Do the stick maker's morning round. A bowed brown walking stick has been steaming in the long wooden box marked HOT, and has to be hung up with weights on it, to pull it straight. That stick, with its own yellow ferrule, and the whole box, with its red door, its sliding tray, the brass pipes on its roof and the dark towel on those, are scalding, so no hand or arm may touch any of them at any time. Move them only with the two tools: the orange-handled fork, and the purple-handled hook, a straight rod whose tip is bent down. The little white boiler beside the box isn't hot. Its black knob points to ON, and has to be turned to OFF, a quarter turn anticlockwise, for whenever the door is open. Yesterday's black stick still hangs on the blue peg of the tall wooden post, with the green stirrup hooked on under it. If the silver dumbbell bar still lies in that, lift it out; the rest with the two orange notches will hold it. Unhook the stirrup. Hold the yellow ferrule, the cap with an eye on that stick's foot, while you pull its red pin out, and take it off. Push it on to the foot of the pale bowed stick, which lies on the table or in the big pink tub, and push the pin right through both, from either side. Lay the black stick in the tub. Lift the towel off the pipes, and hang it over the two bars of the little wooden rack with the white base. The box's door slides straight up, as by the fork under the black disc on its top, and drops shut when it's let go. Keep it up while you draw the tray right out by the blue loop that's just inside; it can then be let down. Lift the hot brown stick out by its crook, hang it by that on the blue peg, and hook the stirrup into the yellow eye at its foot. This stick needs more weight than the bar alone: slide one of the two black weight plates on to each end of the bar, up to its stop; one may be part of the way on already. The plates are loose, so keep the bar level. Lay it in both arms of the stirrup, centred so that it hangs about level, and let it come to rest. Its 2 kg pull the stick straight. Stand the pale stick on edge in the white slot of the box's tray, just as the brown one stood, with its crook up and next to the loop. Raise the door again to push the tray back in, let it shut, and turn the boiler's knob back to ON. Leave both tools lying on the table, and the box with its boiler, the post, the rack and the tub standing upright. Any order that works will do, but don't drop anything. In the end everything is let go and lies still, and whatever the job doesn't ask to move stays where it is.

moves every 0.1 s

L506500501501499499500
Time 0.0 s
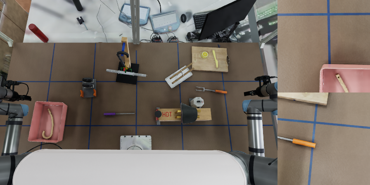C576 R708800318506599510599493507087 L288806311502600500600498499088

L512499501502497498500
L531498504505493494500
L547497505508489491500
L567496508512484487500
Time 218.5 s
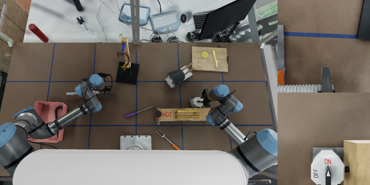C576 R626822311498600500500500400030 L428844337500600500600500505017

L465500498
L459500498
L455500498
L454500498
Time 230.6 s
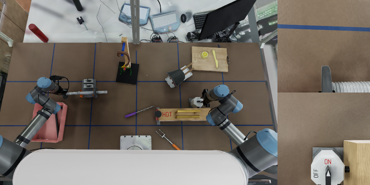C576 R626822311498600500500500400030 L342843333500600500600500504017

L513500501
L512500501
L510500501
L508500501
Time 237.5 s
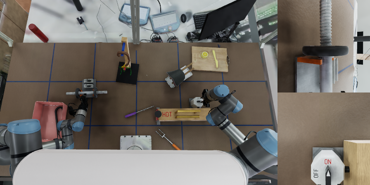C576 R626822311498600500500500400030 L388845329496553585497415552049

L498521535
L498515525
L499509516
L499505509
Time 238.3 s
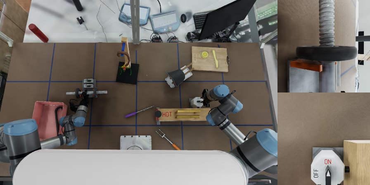C576 R626822311498600500500500400030 L388850336496553585497415552045

hold
L500500500500500500460
L500500500500500500474
L500500500500500500475
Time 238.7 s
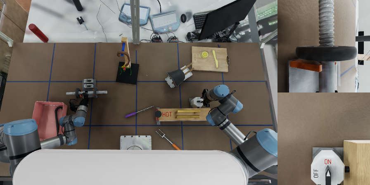C576 R626822311498600500500500400030 L388850337496553585497415552025

L500500500500500500475
L500496500500500500475
L500492500
L500479500
L500467500
L500452501
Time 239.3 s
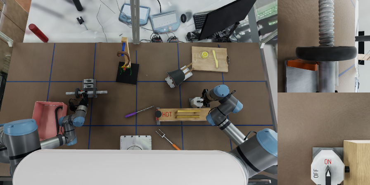C576 R626822311498600500500500400030 L388847336496553585498415553025

L500442501
L505443502
L510447502502501500490
L522458504503501500490
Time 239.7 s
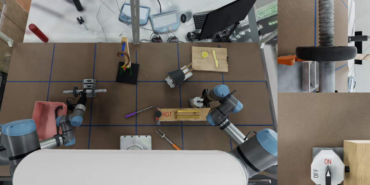C576 R626822311498600500500500400030 L389835336496553585498415553025

L532469505504502500490
L548479508506503500490
L563486511507504499490
L576492512508505499490
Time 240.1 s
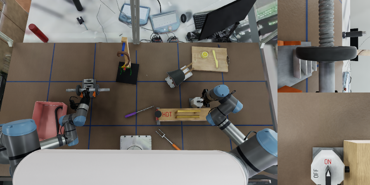C576 R626822311498600500500500400030 L399829338498550587499413550025

L583495513509506499490
L587497513510506499490
L590497514510506499490
L592497514510506499490
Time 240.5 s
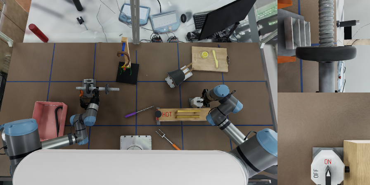C576 R626822311498600500500500400030 L419830341503544590501410544025

L593497514510506499490
L593497514510506499490
L593497514511506499490
L592497515510506499490
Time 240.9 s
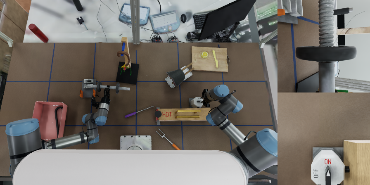C576 R626822311498600500500500400030 L438830343507538592503407538025

L590497516510505499490
L581500523509505499490
L573503531508504499490
L555507540506503499490
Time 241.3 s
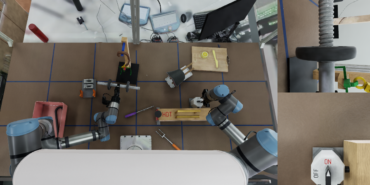C576 R626822311498600500500500400030 L459831347512531594505405531025

L540509549505502499490
L527510552503501499490
L518512552
L512509544
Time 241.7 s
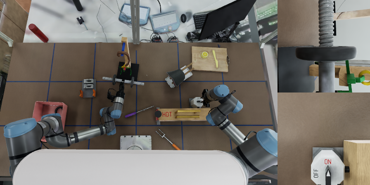C576 R626822311498600500500500400030 L469835360514528595505404528025

L508506535
L505502523
L503499514
L502497508
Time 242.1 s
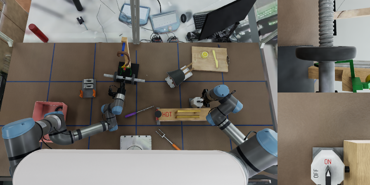C576 R626822311498600500500500400030 L470838366514528595505404528025

L502495505
L501495503
L501496501
L500497500
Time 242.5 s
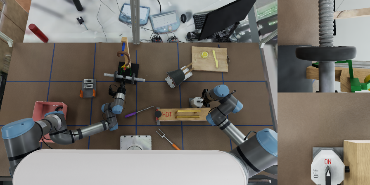C576 R626822311498600500500500400030 L471837367514528595504404527025

hold
hold
hold
hold
hold
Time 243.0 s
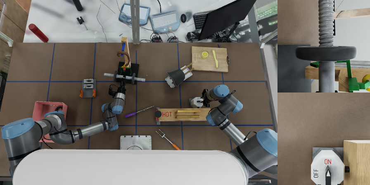C576 R626822311498600500500500400030 L471836367514527595504404527025

L499502499
L500502499
L500502499
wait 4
L501499506
L501497511
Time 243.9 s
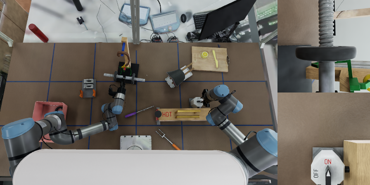C576 R626822311498600500500500400030 L471836367514528595504404527025

L502496519501499499490
L503494526
L504495530
L504496531
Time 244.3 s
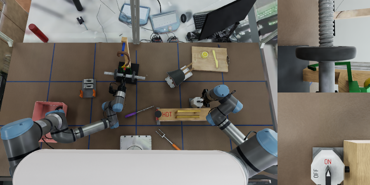C576 R626822311498600500500500400030 L471836372513527595504404527025

L503498526
L503499521
L502503516
L502506512
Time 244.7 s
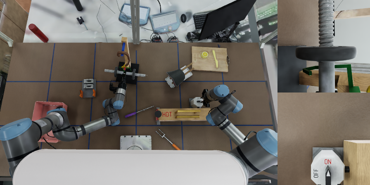C576 R626822311498600500500500400030 L472836377513527595503404527025

L502508510
L502510508
L502511508
L502512508
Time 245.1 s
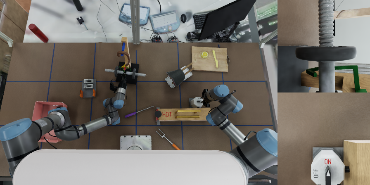C576 R626822311498600500500500400030 L472839379513527595503404527025

L502510507
L501509506
L501505505
L501502504
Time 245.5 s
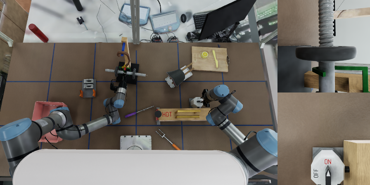C576 R626822311498600500500500400030 L472842380513527595503404527025

L501501503
L501500502
L502501501499500500490
L502503499
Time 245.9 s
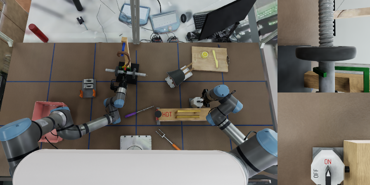C576 R626822311498600500500500400030 L472842380513527595503404526025

L502504498498500501514
L502505497
L503506497497500501511
L503506496497500500511
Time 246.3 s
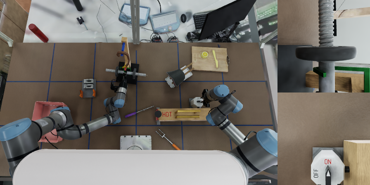C576 R626822311498600500500500400030 L473843380513528595504404528025

L504507495497500500522
L503510495497501501508
L502509494497500501519
L503509494497501501521
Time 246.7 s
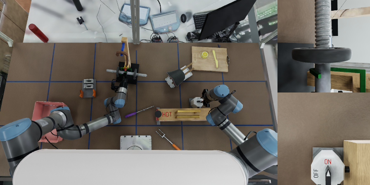C576 R626822311498600500500500400030 L473843380513529595503404529041

L503509494497500501519
L502509494497500501513
L501508495498500501509
L501506495
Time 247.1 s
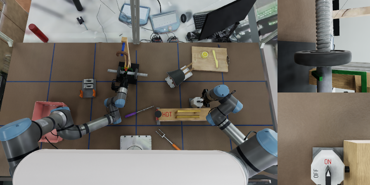C576 R626822311498600500500500400030 L474844380513531594503405531060

L500506495
L500505496
L500505496
L499504497
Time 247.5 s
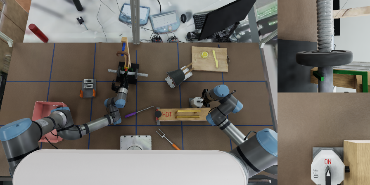C576 R626822311498600500500500400030 L475845379513531594504405531060

L498503498
L499502499
hold
hold
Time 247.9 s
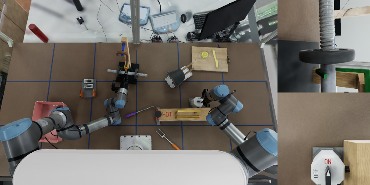C576 R626822311498600500500500400030 L474846378513532594504405532060

hold
hold
hold
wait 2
L500498501
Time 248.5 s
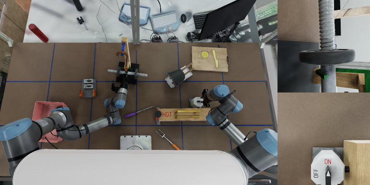C576 R626822311498600500500500400030 L474846378513532594504405532060

L500498501
hold
hold
hold
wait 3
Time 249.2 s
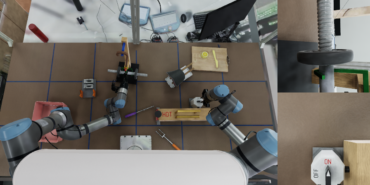C576 R626822311498600500500500400030 L474845379513532594504405531060

hold
L499499494
L498497489
L496494477
L496491467
L493485451
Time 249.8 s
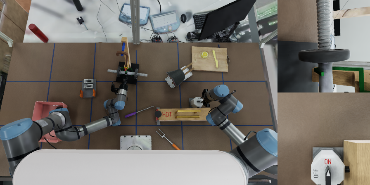C576 R626822311498600500500500400030 L474844374513532594504405531060

L492480437
L490477429
L490476426
L491479437
